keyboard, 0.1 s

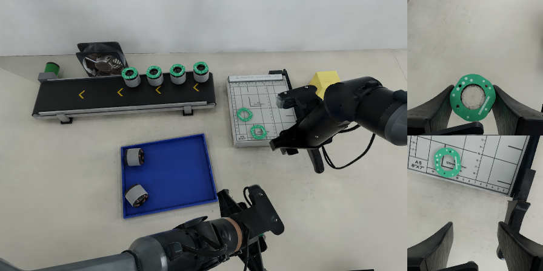R 213 523 245, -4 99 11, 96 0 29, 53. L 106 554 70, 51 83 21, 39 0 -92, 44. Camera 589, 0 89 46, 100 0 0

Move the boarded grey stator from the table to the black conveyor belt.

L> f1 x6
